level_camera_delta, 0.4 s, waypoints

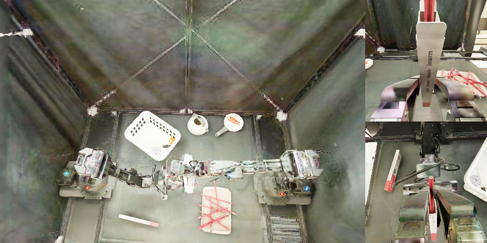R -51 946 197, -76 65 -1, 0 1 100, 3. L 5 1092 202, 100 5 1, 1 0 -100, 16. Camera 1234, 0 90 44, 100 0 0

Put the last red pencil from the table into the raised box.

R514545505499502501527 L500500500500500500484
